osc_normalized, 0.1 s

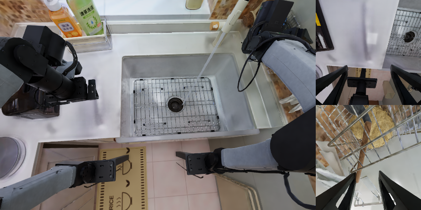R 329 -498 267, -10 -99 -12, 86 -15 49, 51. L 256 228 156, 7 1 -100, 11 -99 0, 96. Camera 77 -12 583, 31 -5 -95, -7 -100 3

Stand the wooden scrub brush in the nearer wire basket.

[-0.006, 0.018, 0.003, 0.006, -0.004, 0.020, -0.07, 0.000, 0.000, 0.000, 0.000, 0.000, 0.000, -0.97]
